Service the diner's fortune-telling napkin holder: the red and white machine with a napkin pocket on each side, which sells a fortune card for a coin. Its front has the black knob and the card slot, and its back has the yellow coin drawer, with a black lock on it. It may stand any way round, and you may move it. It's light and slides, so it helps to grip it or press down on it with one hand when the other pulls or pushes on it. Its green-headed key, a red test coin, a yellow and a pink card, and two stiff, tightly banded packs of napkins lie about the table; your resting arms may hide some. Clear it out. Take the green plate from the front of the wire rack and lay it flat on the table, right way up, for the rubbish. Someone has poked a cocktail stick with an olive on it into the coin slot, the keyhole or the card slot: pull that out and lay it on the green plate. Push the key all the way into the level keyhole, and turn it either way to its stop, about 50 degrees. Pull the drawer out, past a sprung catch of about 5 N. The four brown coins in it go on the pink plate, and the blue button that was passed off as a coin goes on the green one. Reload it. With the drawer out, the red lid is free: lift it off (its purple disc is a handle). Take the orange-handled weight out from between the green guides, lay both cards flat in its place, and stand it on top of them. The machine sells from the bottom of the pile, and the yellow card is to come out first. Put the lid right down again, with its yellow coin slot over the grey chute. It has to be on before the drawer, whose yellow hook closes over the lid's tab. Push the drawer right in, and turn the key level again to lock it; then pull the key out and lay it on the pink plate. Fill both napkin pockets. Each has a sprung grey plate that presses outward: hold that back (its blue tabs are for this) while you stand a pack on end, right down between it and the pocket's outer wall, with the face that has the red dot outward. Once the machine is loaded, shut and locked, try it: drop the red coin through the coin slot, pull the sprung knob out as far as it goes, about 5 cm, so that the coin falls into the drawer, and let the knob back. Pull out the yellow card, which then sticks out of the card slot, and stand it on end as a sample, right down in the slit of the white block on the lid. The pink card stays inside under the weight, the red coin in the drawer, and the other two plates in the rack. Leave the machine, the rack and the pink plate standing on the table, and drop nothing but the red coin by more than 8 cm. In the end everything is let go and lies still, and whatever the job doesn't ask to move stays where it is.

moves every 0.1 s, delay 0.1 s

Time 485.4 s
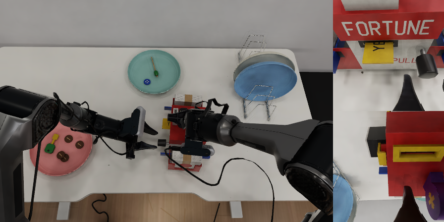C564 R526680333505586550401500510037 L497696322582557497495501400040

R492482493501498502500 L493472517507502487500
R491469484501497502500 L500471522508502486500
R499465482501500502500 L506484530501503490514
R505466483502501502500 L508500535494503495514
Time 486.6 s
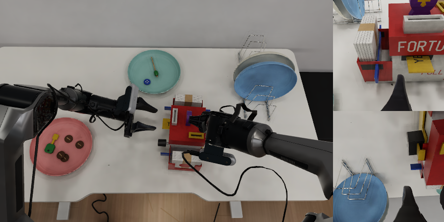C564 R541671325515587546403504524037 L497689337591542494493501400054

R501490505504500505500
R498490505504500505500
R496489506504499505500
R495490506504499505500
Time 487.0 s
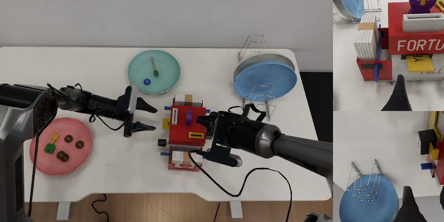C564 R547671324518587545404505529037 L497689337590542494492501400054

R495490506504499505500
R495490506504499505500
R492490506505498505500
R489490507505497505500
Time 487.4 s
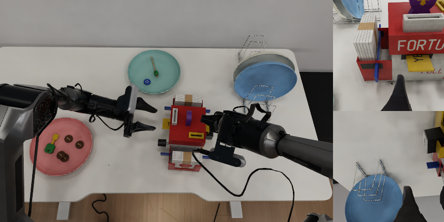C564 R549670323519587545405505531037 L497689337590542494492501400054

R487490507505497505500
R486490508505496505500
R486490508504496505500
R486490508504496505500
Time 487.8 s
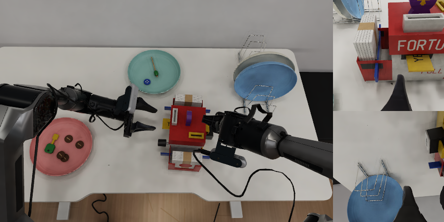C564 R550670323519587545405505532037 L497689337590542494492501400054

R487491507504496504500
R489493506503497503500
R493495504502498502500
R496497502
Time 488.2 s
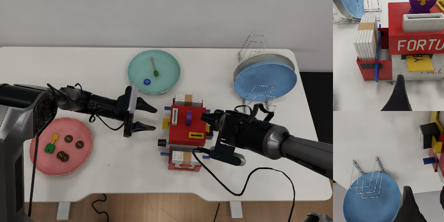C564 R548669325516586548405501531037 L497689337590542494492501400054

R498499501
hold
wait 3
L512506497
L524511494500499499500
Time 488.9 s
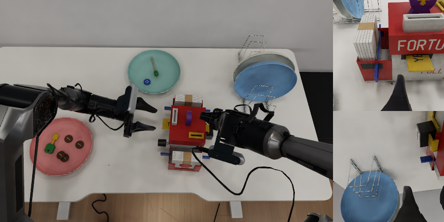C564 R547668325515586548405500530037 L497690337590542494493501400054

L527513495
L525512497
L519508500
L515506501
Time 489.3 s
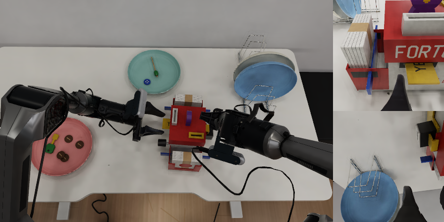C564 R547668325515586548405500530037 L505693335591541493493499400054

L509504501
L506503501
L503502501
L503502501
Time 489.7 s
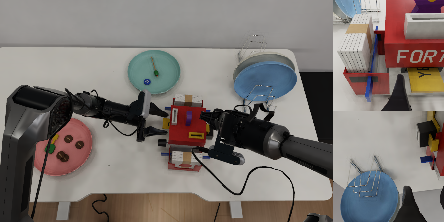C564 R547668325515586548405500530037 L506694335591541494493499400054

L503502501502500500475
L503502501502500500475
L502502500501500500488
L502501499500500501495
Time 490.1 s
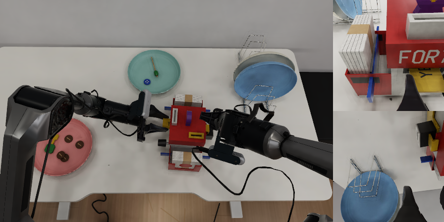C564 R547668325515586548405500530037 L507694335591541494494501400035

L501501499500500501495
L501501499500500501495
L491501501500499501505
L482502502
L482502502
L479502501
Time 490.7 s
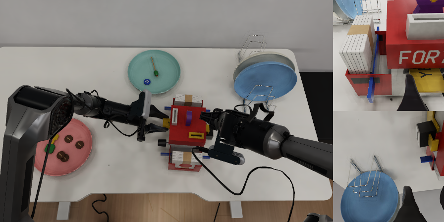C564 R547668325515586548405500530037 L506694335591541495494501400035

L477502501
L476502501
L481501500
L483501500
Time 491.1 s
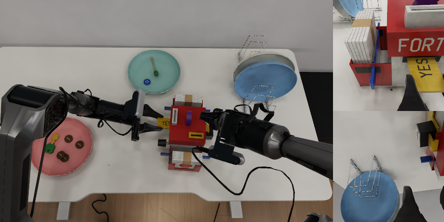C564 R547668325515586548405500530037 L501694336591541495494501400035

L484501500
L483501500
L483502500
L483502500
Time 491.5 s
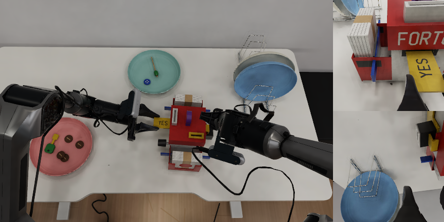C564 R547668325515586548405500530037 L499694336591541495494501400035

L486501498
L490500497
L494499496
L495498496
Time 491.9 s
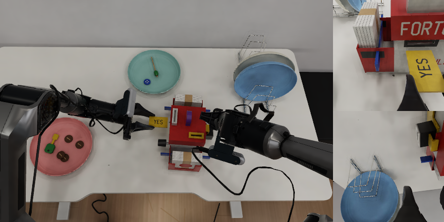C564 R547668325515586548405500530037 L495695337591542496495501400035

L495498496
L496498497
L498497499
L500496500
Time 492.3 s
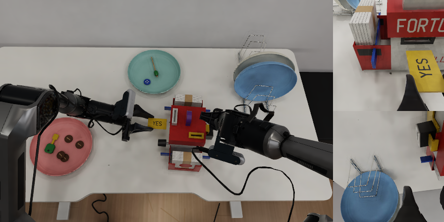C564 R547668325515586548405500530037 L494696336590542495495500400035

L501497499
L501498499
hold
hold
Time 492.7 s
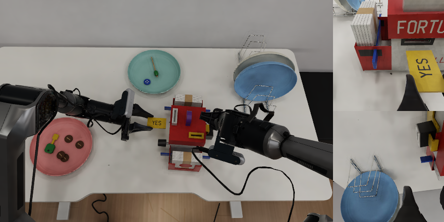C564 R547668325515586548405500530037 L494695336591542495495501400035

hold
L485497499499493501500
L471495498497486502500
L472496501498486502500
L468498504498483503500
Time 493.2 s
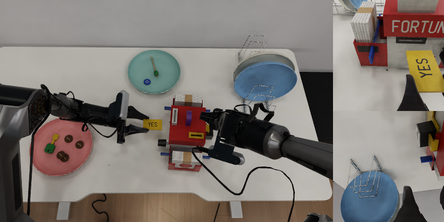C564 R547668325515586548405500530037 L490693334591542500501498400035

L464497504497481504500
L471498503498484504500
L468498505497483505500
L463497505497480505500
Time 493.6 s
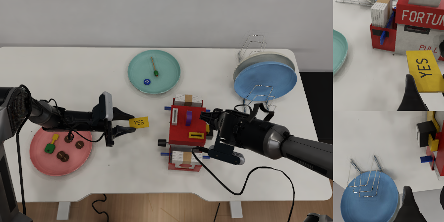C564 R547668325515586548405500530037 L478690334588544516521495402035

L462497506495477506500
L462497510494476507500
L469497514493477507500
L474496516492477507500
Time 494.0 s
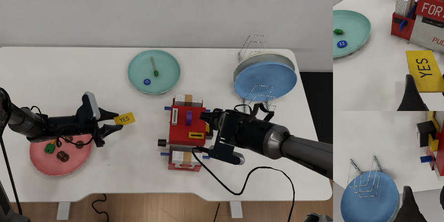C564 R547668325515586548405500530037 L467688336579550534544493410036

L481495520491476506500
L485493522490476506500
L494489524489476504500
L500486524489476502500
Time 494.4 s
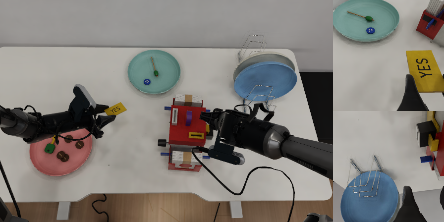C564 R547668325515586548405500530037 L462685342567557547562489423036

L504483524490475499500
L505479525491475498500
L507475523491475496500
L508473520492475494500
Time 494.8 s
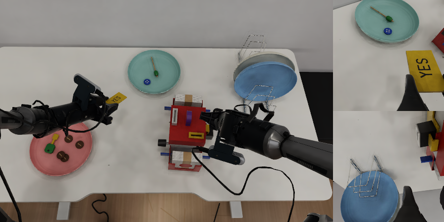C564 R547668325515586548405500530037 L464678348553563556581481445036

L509472515492476492500
L509472512492476491500
L510471508491477489500
L511471505491477488500
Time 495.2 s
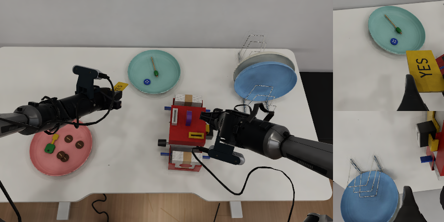C564 R547668325515586548405500530037 L467669352544564563590470468036

L509474499490478490500
L506478495489479493500
L499483490488479498500
L495488486487481500500
